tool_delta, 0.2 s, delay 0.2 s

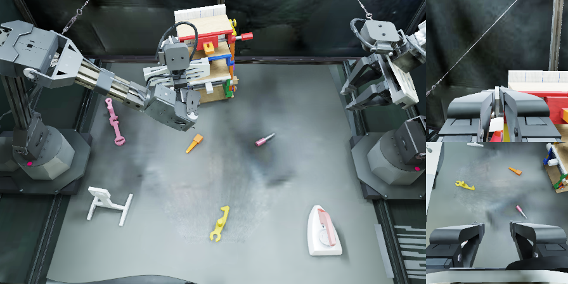R 266 495 417, -60 80 0, 2 1 100, 31. L -108 530 630, -20 -18 96, 98 -1 20, 4. Camera 810, -1 84 54, 100 1 0

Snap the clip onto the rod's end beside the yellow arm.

R500500500500500500501 L497499500499500501496
